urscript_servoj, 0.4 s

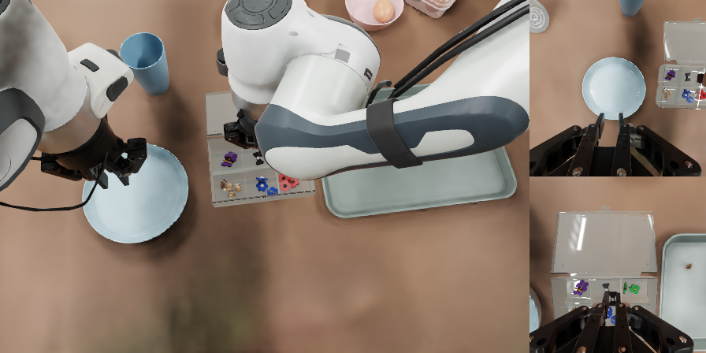R joints 43 46 11 -85 -12 130 58, 433 37 54, -1 -2 -100, -1 -100 2, 14. L joints -19 -4 -17 -145 0 140 -38, 366 269 159, -1 1 -100, 3 -100 -1, 27. Camera 110 74 750, 36 -4 -93, -13 -99 -1
servoj([0.7575, 0.8104, 0.1911, -1.4879, -0.2050, 2.2747, 1.0147]) # right
rq_move(214) # right
servoj([-0.3385, -0.0735, -0.2944, -2.5384, 0.0011, 2.4498, -0.6564]) # left
rq_move(177) # left

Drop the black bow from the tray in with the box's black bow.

servoj([0.7629, 0.8599, 0.1895, -1.4389, -0.2089, 2.2879, 1.0042]) # right
rq_move(255) # right
servoj([-0.3332, -0.0986, -0.2961, -2.5624, -0.0244, 2.4670, -0.6257]) # left
rq_move(176) # left
